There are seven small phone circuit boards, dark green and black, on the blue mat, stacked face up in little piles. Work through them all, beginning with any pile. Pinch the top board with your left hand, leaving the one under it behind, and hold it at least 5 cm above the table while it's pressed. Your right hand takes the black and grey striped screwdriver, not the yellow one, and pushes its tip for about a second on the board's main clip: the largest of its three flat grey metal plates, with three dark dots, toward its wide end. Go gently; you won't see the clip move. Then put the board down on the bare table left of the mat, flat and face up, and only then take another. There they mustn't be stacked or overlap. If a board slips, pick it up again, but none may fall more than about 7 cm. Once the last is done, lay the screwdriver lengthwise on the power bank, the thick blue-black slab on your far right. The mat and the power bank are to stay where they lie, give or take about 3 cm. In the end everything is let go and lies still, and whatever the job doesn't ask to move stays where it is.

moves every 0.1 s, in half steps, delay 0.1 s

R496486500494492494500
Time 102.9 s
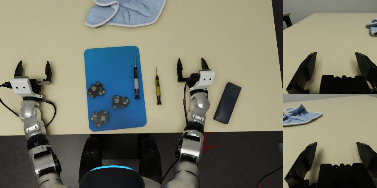C578 R567709319492516598600505507082e556682237 L430707312498509600600499502082e449692226

R492472498488482489500
R483464497484472484500
R478466499480466482500
R472476496480464479500
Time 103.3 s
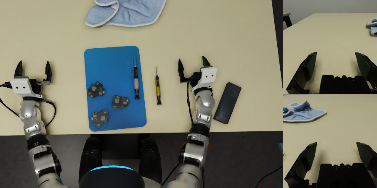C578 R566705319483523596598499518082e560682234 L430707312498509600600499502082e449692226

R473484491478464478500
R468484491481464477500
R470484492482464476500
R470486492484464475500
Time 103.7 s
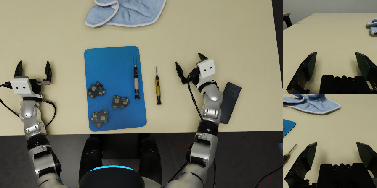C578 R562703317466538586591490540082e564678235 L430707312498509600600499502082e449692226

R473488491484466475500
R474490490487466474500
R476492489485466473500
R476492489488466472494
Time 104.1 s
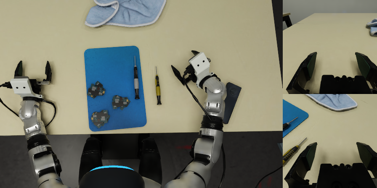C578 R556701316455551573577481560082e566673238 L430707312498509600600499502082e449692226

R476494489488466472494
R476496489490464473494
R478496490493464473500
R481498489493466473495
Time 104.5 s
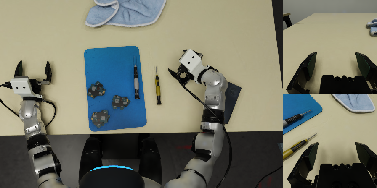C578 R550700314449563559558474578075e566669242 L430707312498509600600499502082e449692226

R479496488495466472500
R480496491495466472495
R480496491498464471500
R480496491498464471495
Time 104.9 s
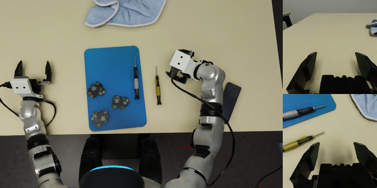C578 R546699312449574545534469589070e563665246 L430707312498509600600499502082e449692226

R476500489499462474500
R475498491499464474495
R475500491501464475500
R477498492502464473500
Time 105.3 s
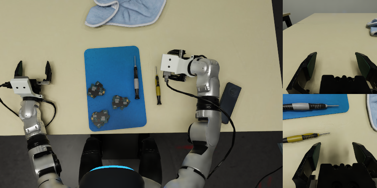C578 R542699310454582533507466594064e560661250 L430707312498509600600499502082e449692226

R477498492503462474500
R477498492503462474495
R477500492505462475495
R476500493505462475494
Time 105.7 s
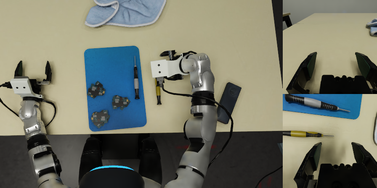C578 R538700308461589524480466592061e557658252 L430707312498509600600499502082e449692226

R476498493508462474500
R476498493508462474495
R478498494509462475500
R475496495508462477495
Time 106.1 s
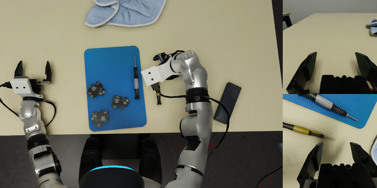C578 R535701306471594519454468583055e554657254 L430707312498509600600499502082e449692226

R475496495510462478500
R472496496510460478495
R471496497513460477500
R471496497512458479495
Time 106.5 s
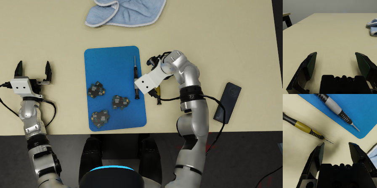C578 R531702305480596518432473568049e551656255 L430707312498509600600499502082e449692226

R476496498514460480500
R476498498514460480500
R476498498514460480500
R476498498514460480500
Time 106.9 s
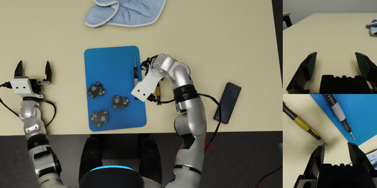C578 R528703304488597520414480547046e549656256 L430707312498509600600499502082e449692226

R474498497514460480500
R476498498515460481500
R473498498514458483500e496488502
R476500498516458484500e498488503
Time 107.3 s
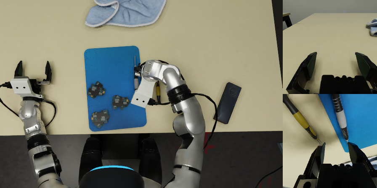C578 R524704302495597525403489523046e549656256 L430707312498509600600499502082e449692226

R480502498513462485500
R487500499510474490500
R487498502508484493500
R485498503508488498500
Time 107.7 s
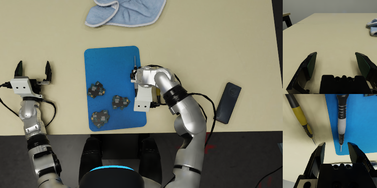C578 R521706301498596529400498501046e548655256 L430707312498509600600499502082e449692226

R486500501506490497500
R484502500506490497500
R487500502504494500500
R493496505
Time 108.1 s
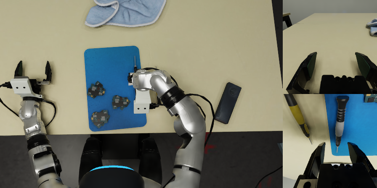C578 R520707300499595532400501493046e548656256 L430707312498509600600499502082e449692226

R495494504
R495494504
R497494505
R498492508
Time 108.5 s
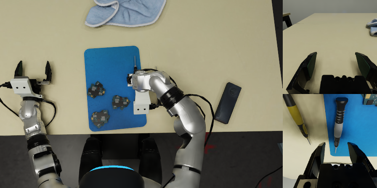C578 R519707300499595533400501492046e548656256 L430707312498509600600499502082e449692226

R499494506
R497494505
R496494502
hold
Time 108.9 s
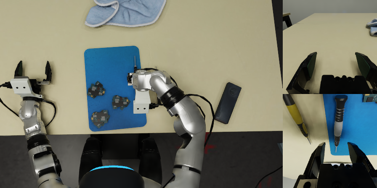C578 R519707300498594533400500493046e548656256 L430707312498509600600499502082e449692226

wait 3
R498504499
R498510499
R498510499
R498516496498502499494
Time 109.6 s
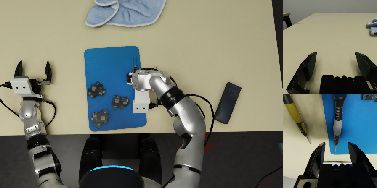C578 R519706301498594534400500494046e548656256 L430707312498509600600499502082e449692226

R499522495498502499494
R500520496
R503520495
R500522496
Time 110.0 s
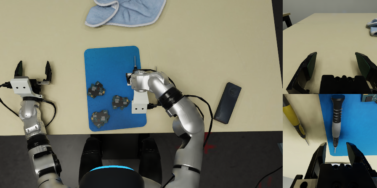C578 R518708301498594534400500494040e548657256 L430707312498509600600499502082e449692226

R503520495
R500520496498500499494
R503522495498502499494
R505518496
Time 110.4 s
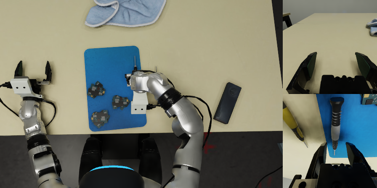C578 R518710300498594534400499494038e547658256 L430707312498509600600499502082e449692226

R505518496
R502518497
R503520495
R503520495
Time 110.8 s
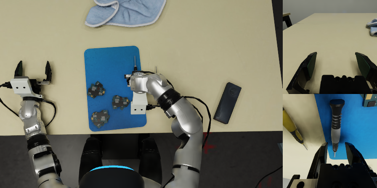C578 R518712301498594534400499495035e547659256 L430707312498509600600499502082e449692226

R505520496
R502520497
R505522496
R503522495
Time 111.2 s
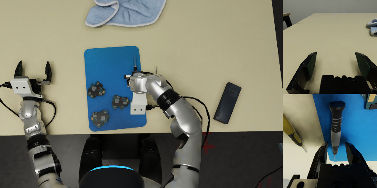C578 R517714301498594535400499495035e547660255 L430707312498509600600499502082e449692226

R500500500500500500500
hold
R499500497
R502502497
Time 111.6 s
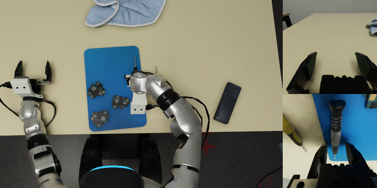C578 R518714301498594535400499495035e547660255 L430707312498509600600499502082e449692226

R502502497498500499465
R500502496498500499465
R500502496497500501479
R499502497499500502487
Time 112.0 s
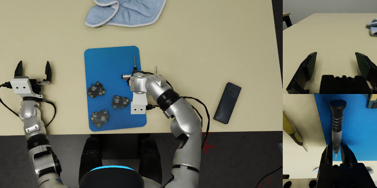C578 R518713301499594535400500495014e547660255 L430707312498509600600499502082e449692226

R499502497499500502487
R501502498500500500487
R500490500
R500478500
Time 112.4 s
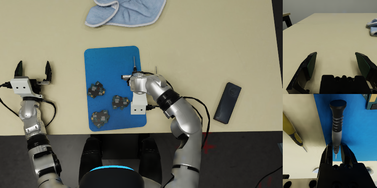C578 R518713301498594535400500495014e547659255 L430707312498509600600499502082e449692226

R500452500
R497430501
R496446500
R495474497
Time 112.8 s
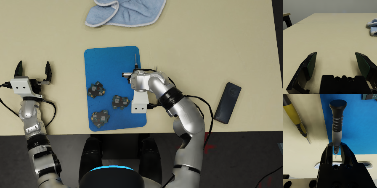C578 R518707301499594535400501496014e548657256 L430707312498509600600499502082e449692226

R497494498
R499496502
R499496502
R499496502
R499496502
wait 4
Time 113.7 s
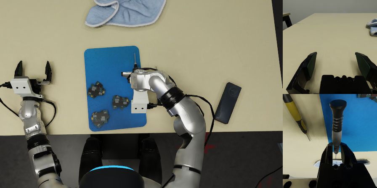C578 R518704301498594535400500495014e548656256 L430707312498509600600499502082e449692226

R500490500495508509490
R500480500488518516490
R500478500483528525490
R500480500481532528490
R500482500481532528490
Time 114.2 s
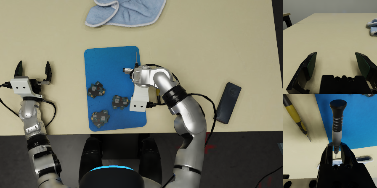C578 R518701301493595529401491506014e549655256 L430707312498509600600499502082e449692226

R500484500481534528490
R500482500480534530490
R498482499480534530490
R501484498480534530490
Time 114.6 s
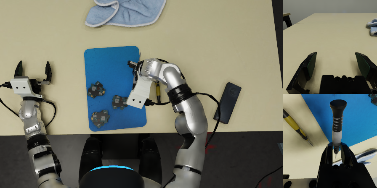C578 R518697301482596522406476526014e549654256 L430707312498509600600499502082e449692226

R501486498479534529490
R501486498479534529490
R500486500478534531490
R500486500479534532490
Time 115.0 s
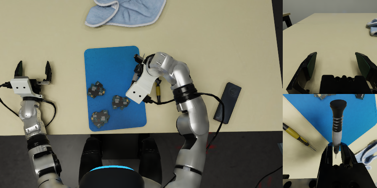C578 R518694301469594516418466547014e551654256 L430707312498509600600499502082e449692226

R500484500480534530490
R501484498479534529490
R498482499480532530490e520496493
R497482501480532530490e521496491
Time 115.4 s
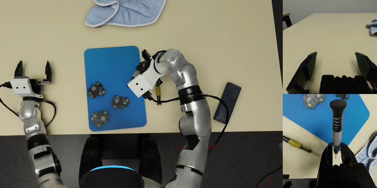C578 R518691301456589513437459566014e553655255 L430707312498509600600499502082e449692226

R498486499479532529490
R492486498480532530490
R497484501479534529490
R497480501480534530490
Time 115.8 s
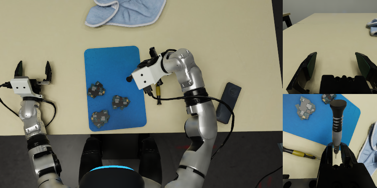C578 R518688301445582513459459581014e557655253 L430707312498509600600499502082e449692226

R495480501480532530490
R499482502480532530490
R496480502480532530490
R498480503480534530490
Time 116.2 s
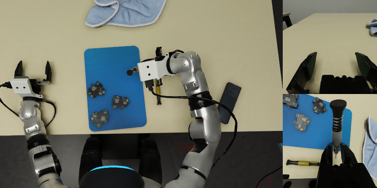C578 R518685302435575515479463591014e559657252 L430707312498509600600499502082e449692226

R498480503480534530490
R498480503482532531490
R498480503482532531490e521502484
R498478503480532530490e521502484
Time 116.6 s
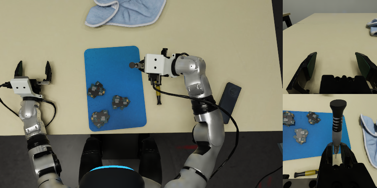C578 R518682302426563523506473596014e563658249 L430707312498509600600499502082e449692225

R496482502479532529490
R493488500479532529490 L525488489493502500500
R496480502480534530490 L551478479484504500500
R499486502486522520490 L548474484487504499500
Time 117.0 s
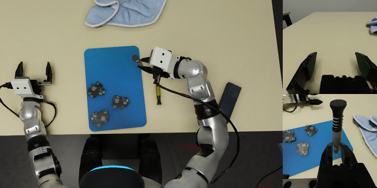C578 R517679303421553531529487595014e566659247 L432707311498512599600500502082e449692224

R499488502488518516490 L557476484484506500500
R499490502491518516490 L563488479479504500500
R497490501487520518490 L578492469472506500500
R495488501486522520490 L582492469472506500494
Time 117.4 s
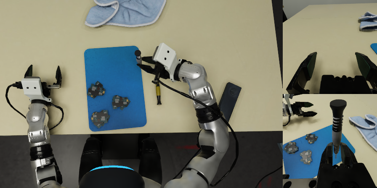C578 R517677304420548536540496592014e567661245 L440704308500522598600501500082e449694217

R494490503486522520490 L582496466469508501494
R493492500486522520490 L581502463470508499500
R493492500486522520490 L581506463468506500495
R491492499486522520490 L584506463469506501500
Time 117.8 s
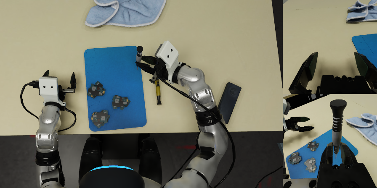C578 R516674304421542545552509585014e567663244 L455703302504539592600501495076e452696217

R488494500488520521490 L582508462469508501500
R488496500489520519490 L578514460468508503500
R491498499487520518490 L575516462468508503500
R492500498488518516490 L568516465471506502500
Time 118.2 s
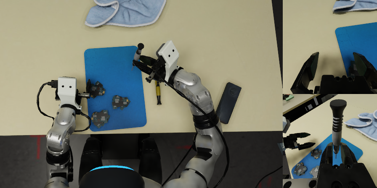C578 R513673305422536552561522576014e566667243 L469703296507553584600500492073e459696222

R494500499490514513490 L552516470477506503500
R494502499491514511490 L542518476485504503500
R494504499491514511490 L533518482489504503500
R493506496491512511490 L531514486493502500500
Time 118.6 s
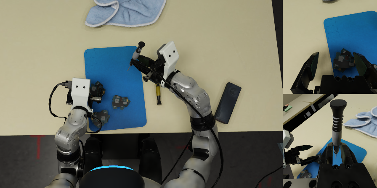C578 R512673305425533557565530570014e564670243 L477705292508562578599500490073e466696225

R495504497494510510490 L523514488494502503500
R495504497496508507490 L522514490
R495504497494508506490 L524512491
R498504496496504502490 L523510492497504498500
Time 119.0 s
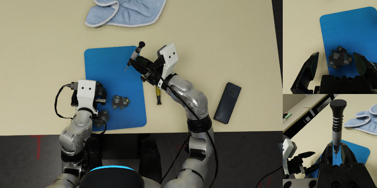C578 R511673306427531561568537563014e562674242 L480707291507565576599502490073e469697224

R493508496492510509490 L516512496
R491510495489516515490 L509516496
R489508496487518518490 L508518498
R493504496492512509490 L508510498
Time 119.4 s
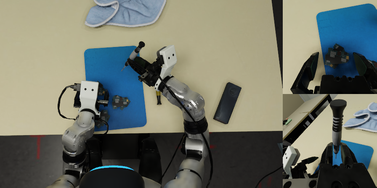C578 R510673306430529565570544556014e560676241 L482709290508565575599501489073e469697223

R498504496496506502490 L507506500
R499506495 L508504498e492500502
R497508494 L508504498
R497508494 L511504497
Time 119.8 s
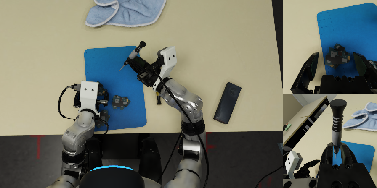C578 R510673306432528568571547552014e558678241 L481709290507565576599502489073e468697223

R497508494 L511504497
R498506496 L508502498
R498504496 L504502498
R497504498
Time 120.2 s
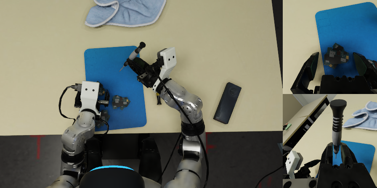C578 R510673305432528567571547552014e558678240 L482710290508565575599501488073e468697223

hold
hold
hold
hold
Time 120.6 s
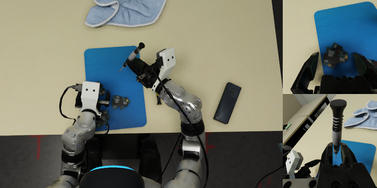C578 R509674305432528567571547552014e558678240 L483710290509565575599501488073e468697222

L500508500
L498516499500498500500
L500518500
L499514502
L498510503502498501492
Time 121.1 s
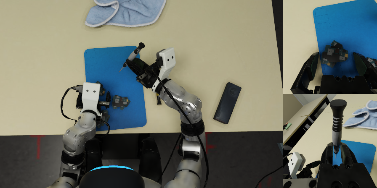C578 R509674305431529567571547552014e558678240 L483712289509566575599500488073e467698221

L496510502499498502492
L496504502499498502491
L495502501501498503495
L495498501e490500501
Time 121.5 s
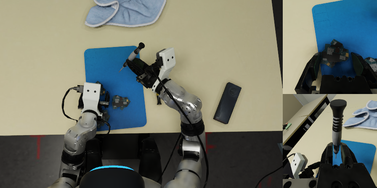C578 R509674305431529567571547552014e558678240 L483714289508566574599500489064e466698220

L496498502
hold
hold
L500500500500502500483
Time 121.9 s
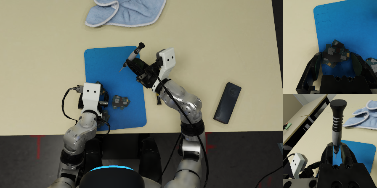C578 R509674305431529567571547552014e558678240 L483714289507566575599501489061e465698220

L497500501500500500483
L500500500500500500486
L500500500500500500486
L500500500501500498486
L502498501
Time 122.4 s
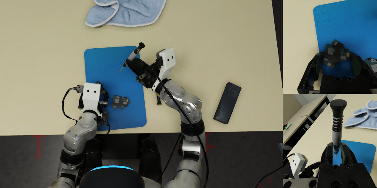C578 R509674305431529567571547552014e558678240 L483714289507566575599501489059e465698220

hold
L502486501500504500490
L502472504500510500490
L504466505500524500490
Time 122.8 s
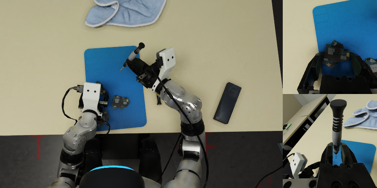C578 R509674305432529567571547552014e558678240 L483714290508566575599501489058e465698220

L506470506498534499490
R477492500 L508476507497542501490
R451486502 L516478509498544499490
R456488500 L511490504497528498490
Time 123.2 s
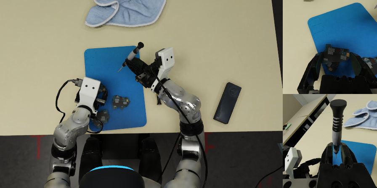C578 R507673306432528568571547552014e557679241 L484707292523566572595502468058e458694227

R460504489 L515490506498526496490e447468520
R465514485 L515486511500528496490e444462521
R464512482 L509486512499526497490
R483508490 L519486511500530493490
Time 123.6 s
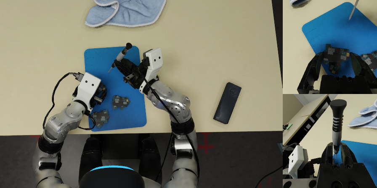C578 R500674304431528567570548552014e552680242 L485706293534567566588502452058e449688232

R494504494 L516482516500534496490
L504484516501524498490
L504486516501522498490
L503486515501522498490
